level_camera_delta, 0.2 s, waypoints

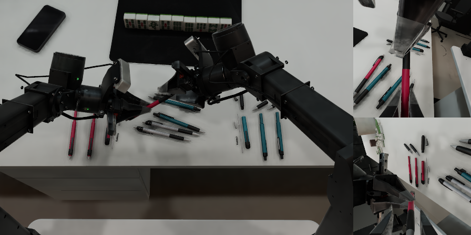R -15 695 336, -83 56 1, 56 83 -8, 33. L -69 725 315, 93 37 2, 14 -30 -95, 10. Camera 850, 0 93 37, 100 0 0

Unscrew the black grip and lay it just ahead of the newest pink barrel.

R497501490493488498501 L495502500515505497490
